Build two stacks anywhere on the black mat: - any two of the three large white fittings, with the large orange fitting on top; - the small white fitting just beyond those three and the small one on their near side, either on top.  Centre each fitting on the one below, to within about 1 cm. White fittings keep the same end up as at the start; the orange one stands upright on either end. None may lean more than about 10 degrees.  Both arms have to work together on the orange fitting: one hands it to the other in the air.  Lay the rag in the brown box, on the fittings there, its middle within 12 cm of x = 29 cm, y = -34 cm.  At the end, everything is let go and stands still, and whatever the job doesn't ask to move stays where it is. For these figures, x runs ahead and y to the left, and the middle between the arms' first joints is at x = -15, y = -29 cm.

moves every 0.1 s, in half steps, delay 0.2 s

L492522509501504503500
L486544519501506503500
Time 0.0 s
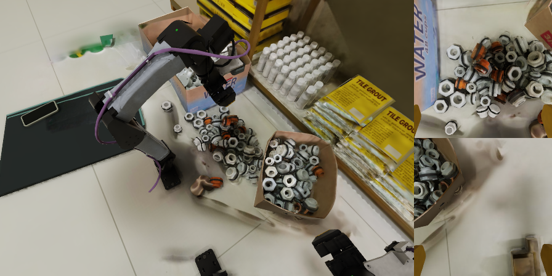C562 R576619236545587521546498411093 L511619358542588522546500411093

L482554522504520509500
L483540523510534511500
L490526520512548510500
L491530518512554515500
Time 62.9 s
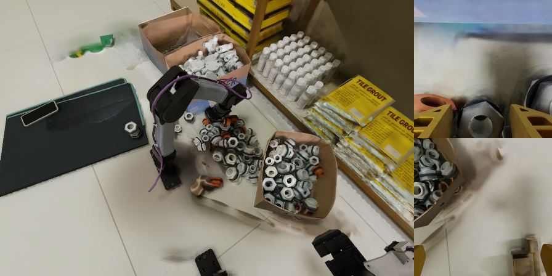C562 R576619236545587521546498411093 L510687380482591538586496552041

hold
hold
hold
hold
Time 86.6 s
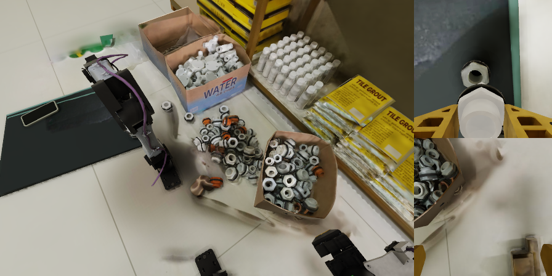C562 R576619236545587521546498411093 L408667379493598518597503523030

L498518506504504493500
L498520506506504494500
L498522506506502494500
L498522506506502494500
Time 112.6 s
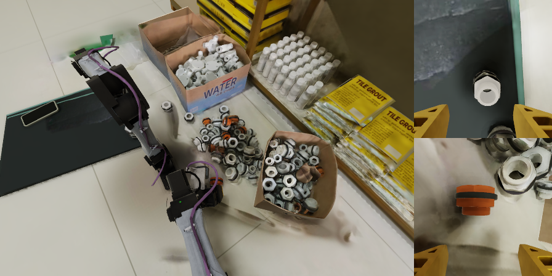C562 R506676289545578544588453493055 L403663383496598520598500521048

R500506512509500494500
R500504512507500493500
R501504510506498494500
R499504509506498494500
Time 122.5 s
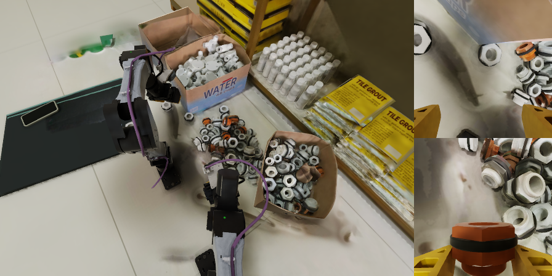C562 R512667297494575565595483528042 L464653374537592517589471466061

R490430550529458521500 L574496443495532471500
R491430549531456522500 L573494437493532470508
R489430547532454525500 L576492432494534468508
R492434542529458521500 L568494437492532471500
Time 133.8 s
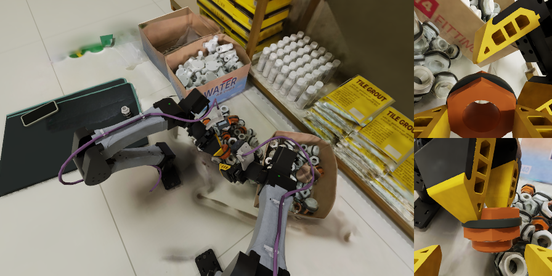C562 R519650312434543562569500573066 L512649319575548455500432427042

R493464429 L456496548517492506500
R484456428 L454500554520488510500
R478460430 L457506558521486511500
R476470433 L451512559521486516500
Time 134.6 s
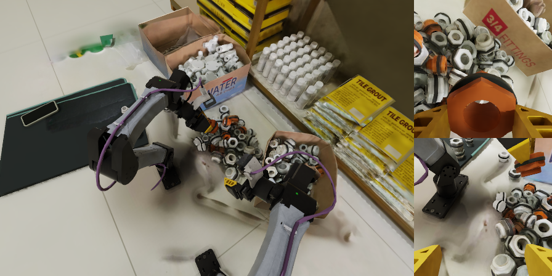C562 R520642297435543562568498573066 L501649343577562484521451415042

R478496453497500505500 L430514551515484526500
R479500458497500505500 L426514543512486526500
R483500463495500504500 L421514535511488528500
R484500466495500504500 L415514534508486529500
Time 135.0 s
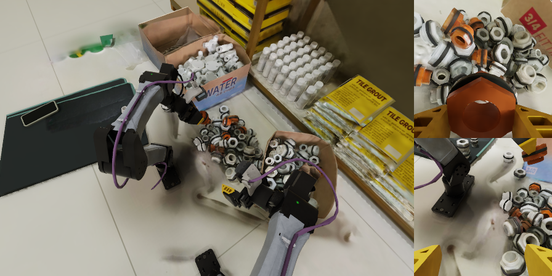C562 R518640292435543562568498573066 L492651354571570500535464414042

R485502472495502504500 L437510517505492522500
R487502475 L434510511502494523500
R488502478 L427508506499494523500
R489504479 L412510513500488526500
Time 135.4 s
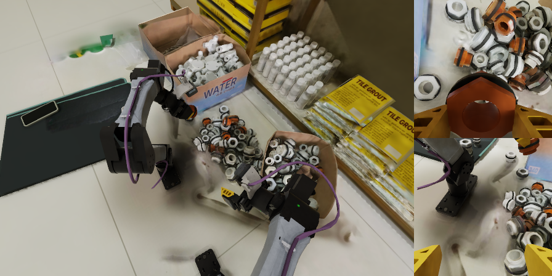C562 R518640290434543562568498573066 L481653362562578512547476415042

R488506481497502505500 L431508504498494522500
R488506481497502505500 L430508494495496523500
R488506481 L424506490492494524500
R490504482 L408508489491490525500
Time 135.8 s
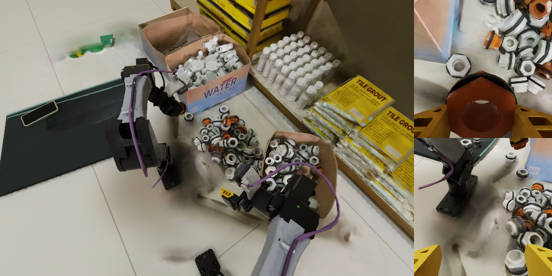C562 R517640290434543562568499573066 L470655366551584520556485418042

R490502482 L431506485490494520500
R490502482 L432506476488496519500
R490502482 L428504471487496520500
R490502482 L418504469484494521500
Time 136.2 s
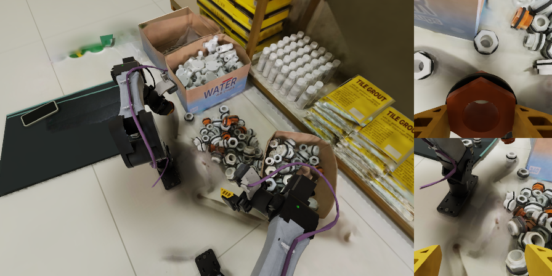C562 R517640290434543562568499573066 L457656368540589524563493422042

R490502482 L416504461482494522500
R491502485 L416504454480496520500
R494502491 L433504453480498516500
R498504496 L434502447479498515500
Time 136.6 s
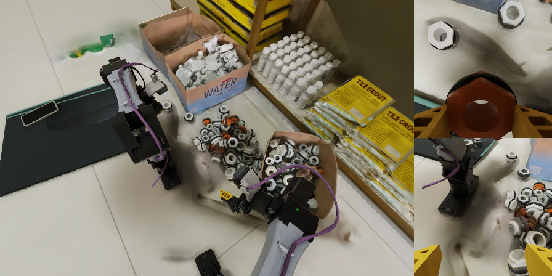C562 R517640288434543562569499573066 L444656367527593524568499427042

R499504497 L433502441477498514500
R499504497 L452500449480498509500
R499504497 L458502447480500506500
R499504497 L462502448479502503500
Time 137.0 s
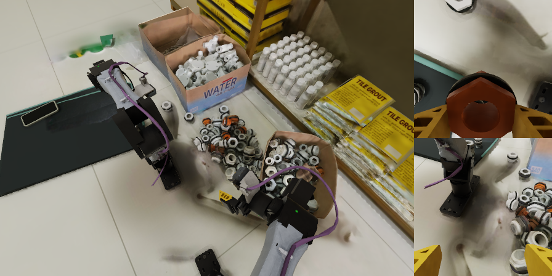C562 R516640288434543562569500573066 L432656363517596521572503431042

R499504497 L469502452480500502500
L471504456481502500500
L479504458482504498500
L478504460485502498500
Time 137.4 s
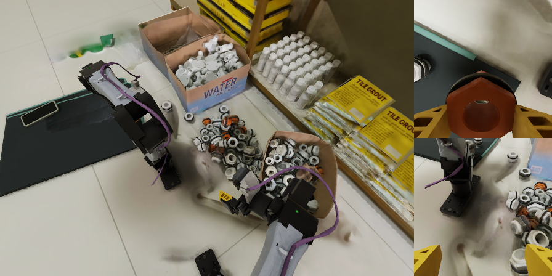C562 R516640288434543562569500573066 L424657360511598518573504432042

L488502466486502496500
L492502471489502495500
L493502474490504494500
L490504475490502494500
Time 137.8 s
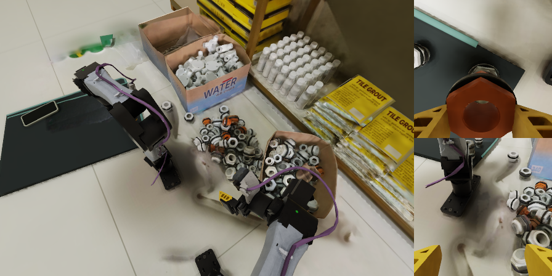C562 R516640287434543562569500573066 L420658357510598515573503432042

L489504476492502495500
L491502477492502495500
L488502478493502496500
L490502482492502497500
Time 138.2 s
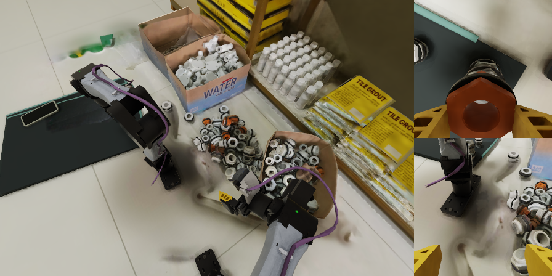C562 R516640287434543562569500573066 L418659356511598514573501432042

L495500482492502497500
L497498486492502497500
L500498486495502497500
L500498486495502497500
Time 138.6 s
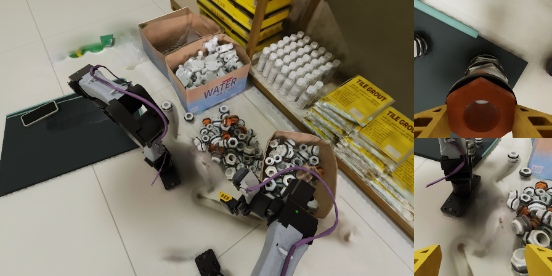C562 R516640287434543562569500573066 L417660355511599513573501432042

L500498486495500497500
L500498486493500496500
L500498486493500496500
L501498484493500496500
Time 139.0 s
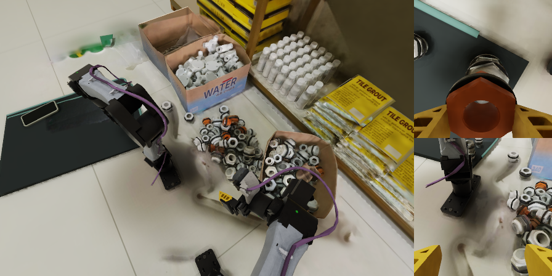C562 R516640287434543562569500573066 L417660355511599513573501431042

L502498485495500497500
L502498485495500497500
L501498484495500497500
L502498485493500496500
L502498485493500496500
L502498485493500496500
L502498485495500497500
L502498485495500497500
L502498485493500496500
L504498486493500496500
L504498486493500496500
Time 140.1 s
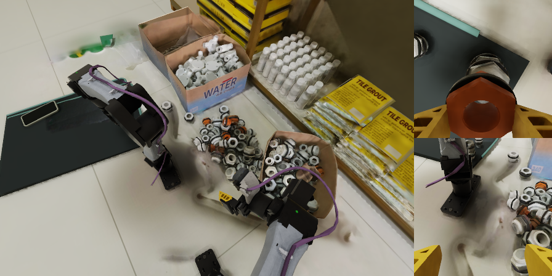C562 R516640287434543562569500573066 L416660355511599513573501431042

L504498486493500496500
L504498486493500496500
L504498486493500496500
L506498487493500496500
L507498485493500496500
L507498485494500494500
L509500486494500494500
L509500486494500494500
L510500488494500494500
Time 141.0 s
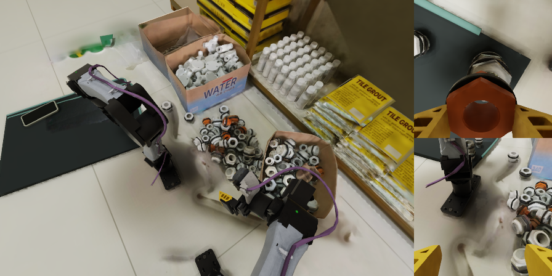C562 R516640287434543562569500573066 L416659355510599512573501431042

L509500486494500494500
L509500486494500494500
L510500488496500495500
L510498488496500495500
L510498488496500495500
L510500488494500494500
L510500488494500494500
L510500488496500495500
L510498488496500495500
L510498488494500494500
L510500488494500494500
L510500488496500495500
L510498488496500495500
L510500488494500494500
L510500488494500494500
L510500488496500495500
L510500488496500495500
L510500488494500494500
L510500488494500494500
L510500488494500494500
L510500488496500495500
L510500488496500495500
L510500488496500495500
L510500488494500494500
L510500488496500495500
L509500489496500495500
L508500491
L508498491
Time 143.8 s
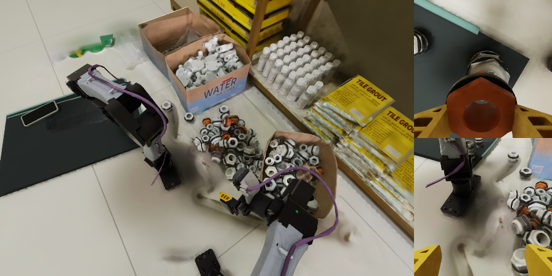C562 R516640287434543562569501573066 L416659355511599512573500431042

L508500491
L507508493
L507516493499500497500
L507520493
L507526493502500497500
L504526498
L500524500
L501520503
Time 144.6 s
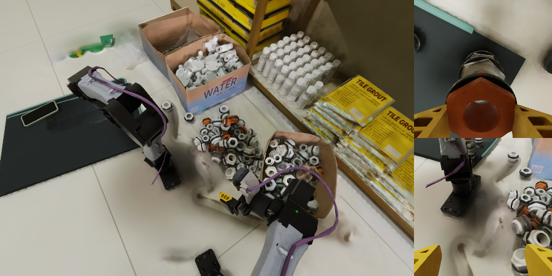C562 R516640287434543562569501573066 L417661353513599511573498432042

L500520504
L502516504
L502512504
L502510504
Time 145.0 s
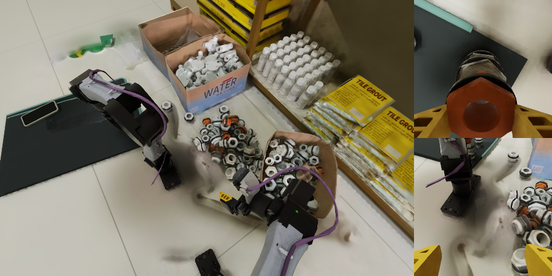C562 R516640287434543562569501573066 L416664353512599511573498432042

L503508502
L505508503
L506508502
L506508502
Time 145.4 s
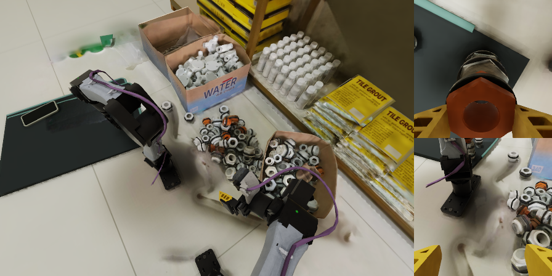C562 R516640287434543562569501573066 L416664353512599511573499432042

L506508502
L505508503
L505508503
L503506502
L502504504
L503504502
L503502502
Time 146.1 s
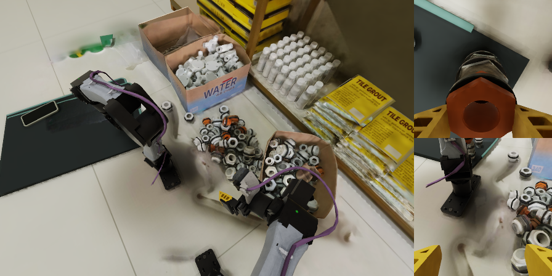C562 R516640287434543562569501573066 L416665353512599511573499431042

L503502502
L503502502
L503502502
L503504502
L503502502
L505502503
L505500503
L503500502
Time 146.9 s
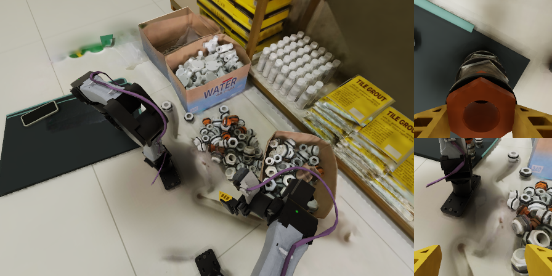C562 R516640287434543562569501573066 L416665353512599511573499432042

L503500502
L503500502
L503500502
L503500502503500499518
L503500502503500499518
L502500501502500501511
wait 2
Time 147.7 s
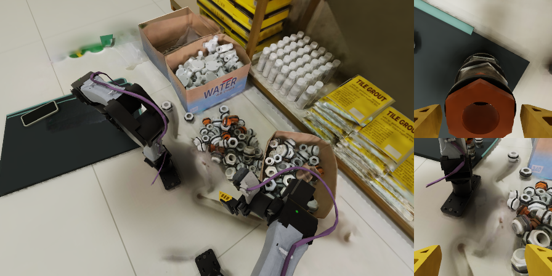C562 R516640287434543562569501573066 L417665353513598512573499431059

hold
L498484499
L498468499
L504442498
L510420495
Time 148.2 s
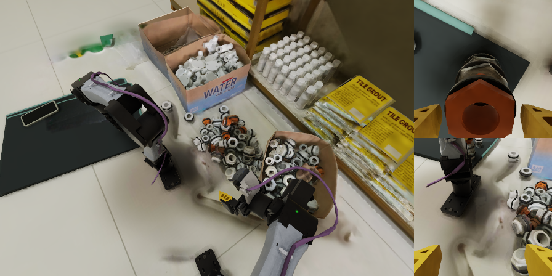C562 R516640287434543562569501573066 L417665354512598513573500431059

L534420491
L558430487494500494500
L563454486492500490500
L552468488492498490500
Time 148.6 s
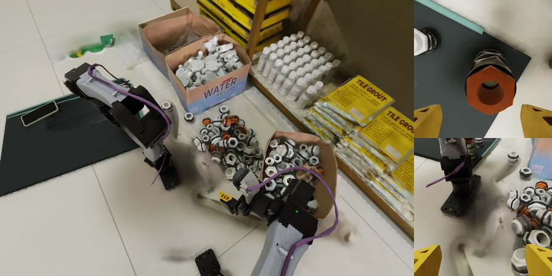C562 R516640287434543562569501573066 L416655354508598516573505431059

L539478491492496490500
L532480494493496493500
L530480498496496495500
L528478496497496498500
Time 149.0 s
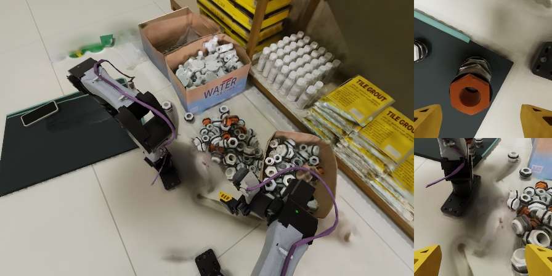C562 R516640287434543562569501573066 L422652353511598514572502430059

L522480495
L518484495495496497500
L512486496496496495500
L509488496495498497500
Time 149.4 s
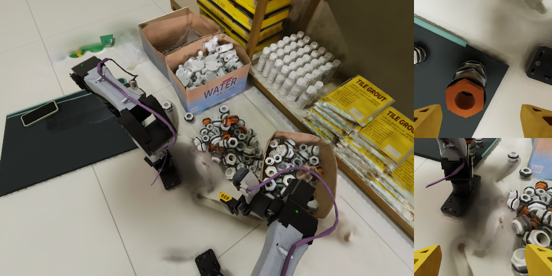C562 R516640287434543562569501573066 L425650354510598514572502431059

L509488496
L509488496
L509488496
L509488496
L509488496
L507490497
L505496496
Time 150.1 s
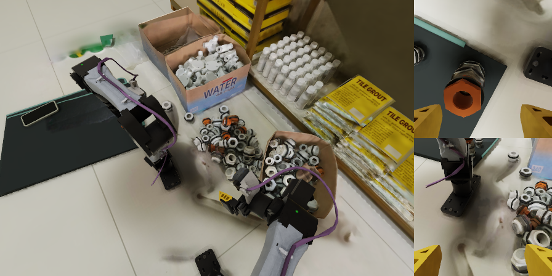C562 R516640287434543562569501573066 L426650353511598514572502431059

hold
hold
hold
hold
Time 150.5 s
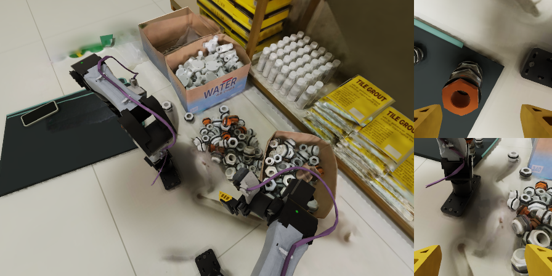C562 R516640287434543562569501573066 L426649353512598513573501432059

hold
hold
hold
hold
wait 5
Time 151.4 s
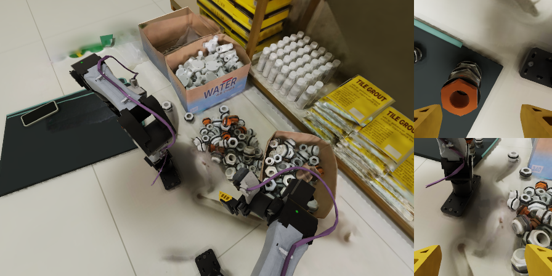C562 R516640287434543562569501573066 L426649353512598513573500432059

hold
hold
hold
hold
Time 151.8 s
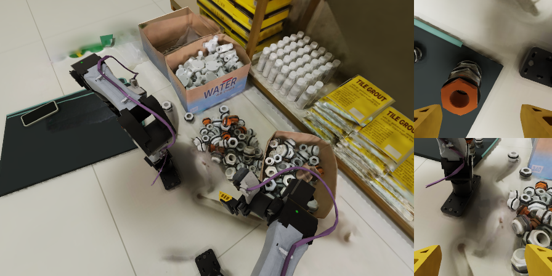C562 R516640287434543562569501573066 L426649353512599512573500432059

done
